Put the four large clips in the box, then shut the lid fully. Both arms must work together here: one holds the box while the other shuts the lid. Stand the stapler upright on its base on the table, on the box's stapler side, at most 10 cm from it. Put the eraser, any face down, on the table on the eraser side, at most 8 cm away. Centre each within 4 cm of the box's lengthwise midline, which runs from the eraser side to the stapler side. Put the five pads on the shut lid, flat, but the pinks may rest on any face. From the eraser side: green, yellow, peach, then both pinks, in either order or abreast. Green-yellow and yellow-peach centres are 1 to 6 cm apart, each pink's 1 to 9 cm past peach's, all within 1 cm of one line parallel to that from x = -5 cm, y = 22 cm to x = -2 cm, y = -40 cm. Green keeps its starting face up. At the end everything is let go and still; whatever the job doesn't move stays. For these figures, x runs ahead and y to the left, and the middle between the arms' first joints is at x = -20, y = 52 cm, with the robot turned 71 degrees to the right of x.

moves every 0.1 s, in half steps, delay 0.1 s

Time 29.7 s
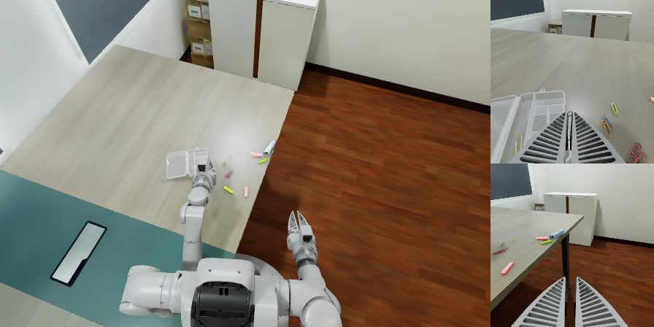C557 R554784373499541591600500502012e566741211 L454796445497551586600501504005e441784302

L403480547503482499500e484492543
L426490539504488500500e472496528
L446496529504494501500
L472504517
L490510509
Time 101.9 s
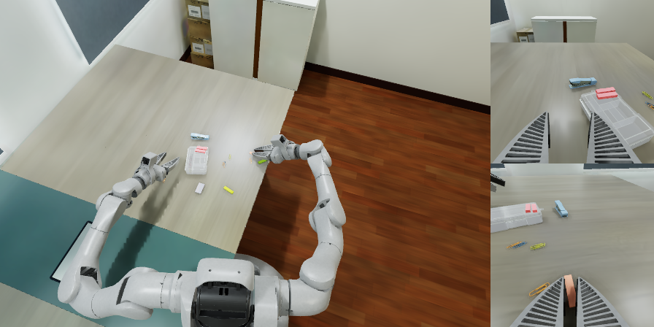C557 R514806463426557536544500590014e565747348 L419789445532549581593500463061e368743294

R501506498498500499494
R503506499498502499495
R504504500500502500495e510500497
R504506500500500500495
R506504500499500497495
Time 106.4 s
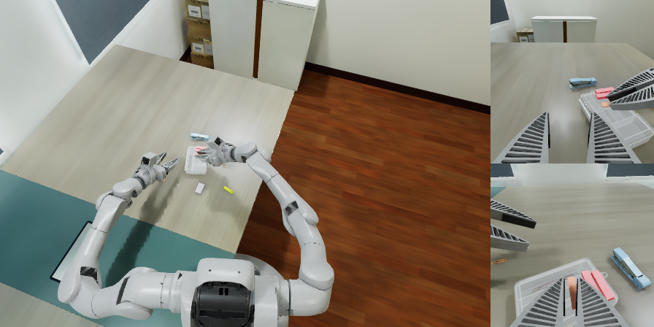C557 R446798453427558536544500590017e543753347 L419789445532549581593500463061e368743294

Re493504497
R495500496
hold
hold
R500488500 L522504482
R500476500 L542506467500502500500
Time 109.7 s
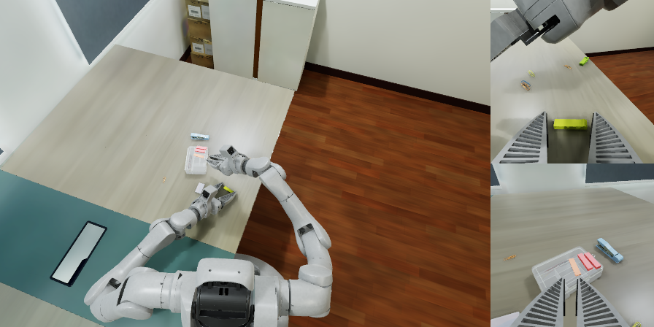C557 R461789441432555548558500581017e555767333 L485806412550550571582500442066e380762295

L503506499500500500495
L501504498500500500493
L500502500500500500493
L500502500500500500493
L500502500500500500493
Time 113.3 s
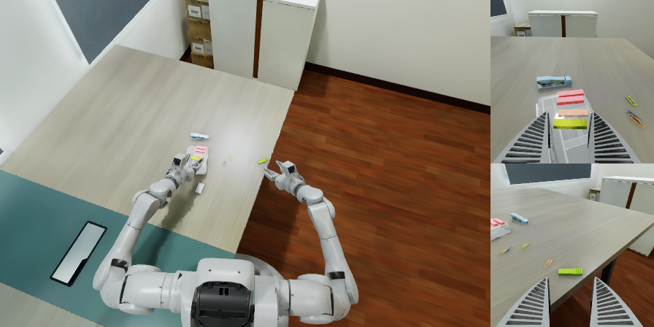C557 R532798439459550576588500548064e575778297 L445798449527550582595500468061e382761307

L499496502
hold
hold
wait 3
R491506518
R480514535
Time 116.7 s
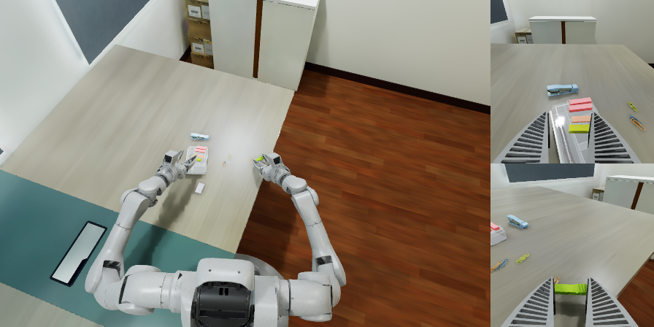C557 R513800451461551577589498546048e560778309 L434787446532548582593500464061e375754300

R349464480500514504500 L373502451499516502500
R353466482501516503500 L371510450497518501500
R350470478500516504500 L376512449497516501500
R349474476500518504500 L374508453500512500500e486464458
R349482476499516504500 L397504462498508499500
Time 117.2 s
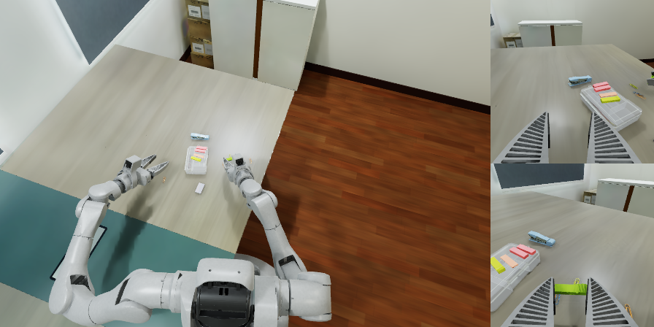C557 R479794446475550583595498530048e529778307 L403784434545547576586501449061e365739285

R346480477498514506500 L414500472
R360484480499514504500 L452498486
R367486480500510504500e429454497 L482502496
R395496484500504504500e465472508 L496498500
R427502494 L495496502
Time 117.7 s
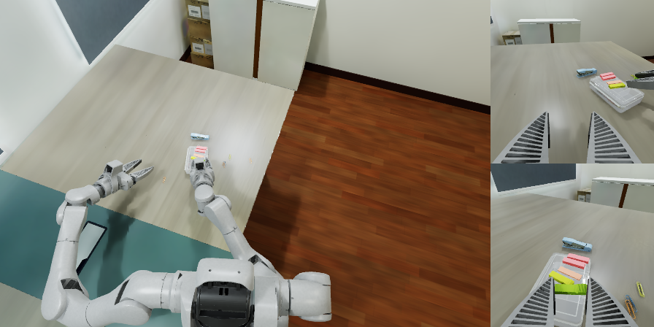C557 R447792441483550585598500520048e506769303 L393785430546548575585500448061e364736282

R462510499 L495496502
R483514500 L496498500
R494518500e519510513
R496524499e522512515
R504512506501502498514
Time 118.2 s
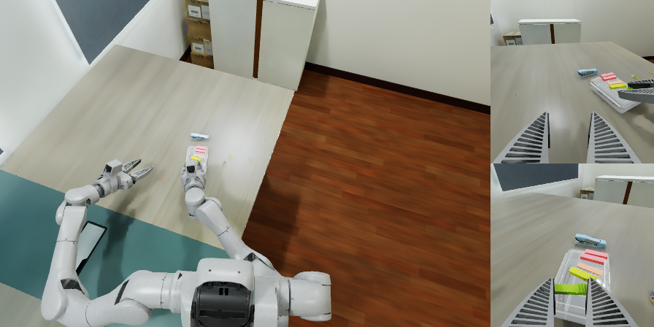C557 R442797440482550585598500520048e506768304 L393784431545547575586500448061e364735282

R499502502500500500513
R492496499500498500508
R494496500
R494498498
R494498498
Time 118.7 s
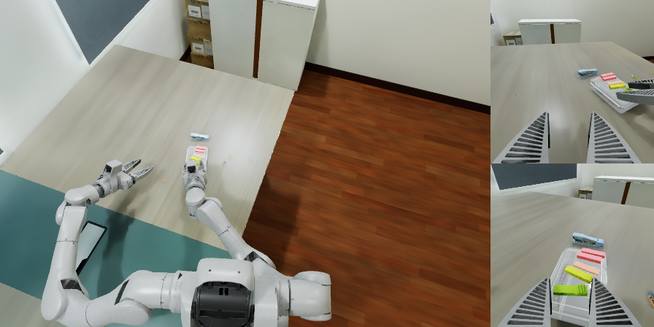C557 R442797441483550585598500520060e507769305 L393784431545547575586500448061e364736282

R494498498
hold
hold
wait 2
R500488500
R500476500
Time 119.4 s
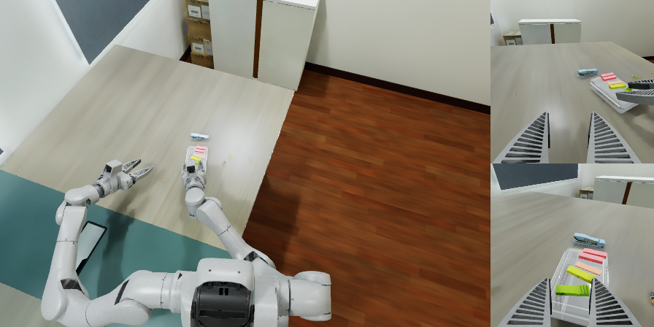C557 R442797440483551585598499520060e508770305 L393784431545547575586500448061e364736282

R529462485502500501500
R559454473503498503500
R596478455504494501512e571556465
R616496441504492500512
R625508440504492500535
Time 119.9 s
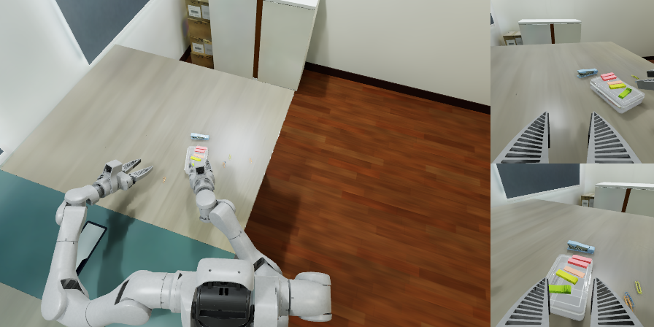C557 R457787432478547585597501525070e517776299 L393784431545547575586500448061e364736282

R616508441504492500531
R593508451503496499527
R572506461501498498514
R538504478499498497506
R516506491
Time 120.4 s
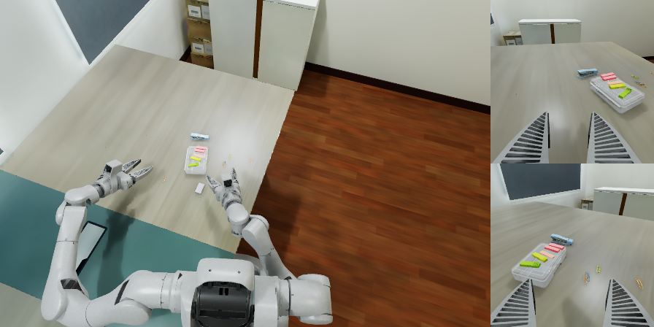C557 R476787422474545585596500529110e533784290 L393784431545547575586500448061e364736282

R505504498
R504502500
R504502501
R504502501
hold
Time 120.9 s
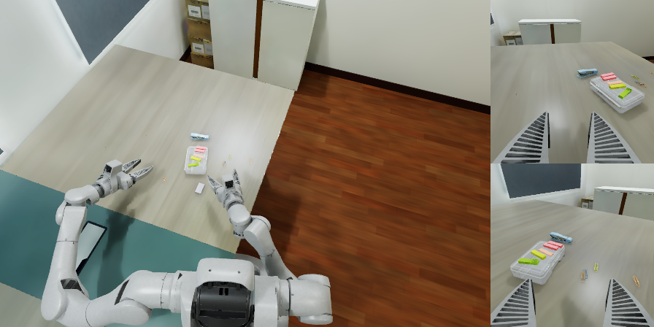C557 R477787422474545585596500529110e534784290 L392784431545547576586500448061e364736282

hold
hold
hold
hold
hold
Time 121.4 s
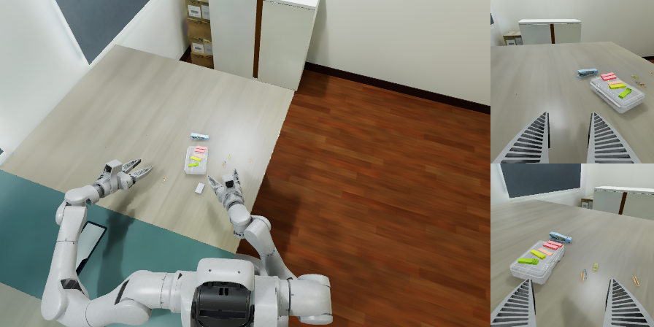C557 R477787422474545585596500529110e534784290 L392784431545547576586500448061e364736282

hold
hold
hold
hold
hold
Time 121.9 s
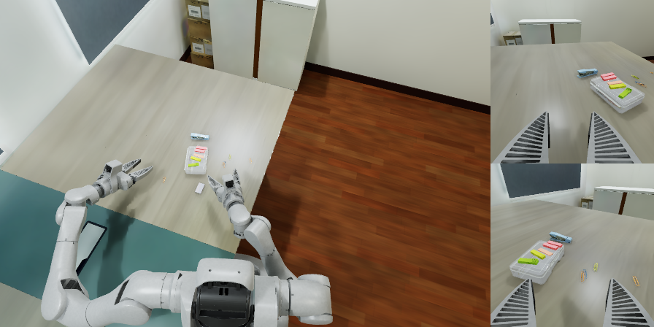C557 R477787422474545585596500529110e534784290 L392784431545547576586500448061e364736282

done
